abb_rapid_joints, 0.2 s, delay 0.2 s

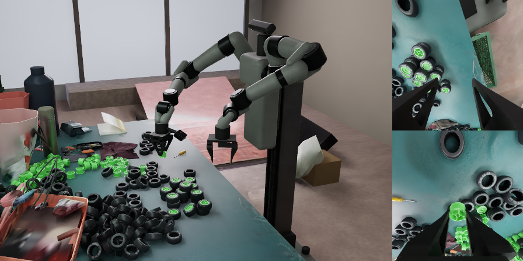R joints -51 25 -65 -96 -33 15 -81, 451 11 91, 1 1 -100, 71 70 2, 32. L joints -77 87 -92 -121 -12 2 -59, 296 291 150, 0 -1 -100, -91 41 0, 66. Camera 907 1704 827, -32 -88 -34, -94 34 0
T_ROB_R: MoveAbsJ [-51.4,24.8,-64.6,-96.2,-33.1,14.9,-81.0], vmax, fine, tool0;
T_ROB_R: g_MoveTo 32.2;
T_ROB_L: MoveAbsJ [-76.8,86.7,-91.7,-121.2,-12.2,2.3,-58.9], vmax, fine, tool0;
T_ROB_L: g_MoveTo 66.3;

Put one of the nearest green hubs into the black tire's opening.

T_ROB_R: MoveAbsJ [-53.0,23.1,-71.0,-101.8,-31.7,23.8,-80.1], vmax, fine, tool0;
T_ROB_R: g_MoveTo 24.9;
T_ROB_L: MoveAbsJ [-76.8,86.7,-91.6,-121.2,-12.2,2.3,-58.9], vmax, fine, tool0;
T_ROB_L: g_MoveTo 67.9;
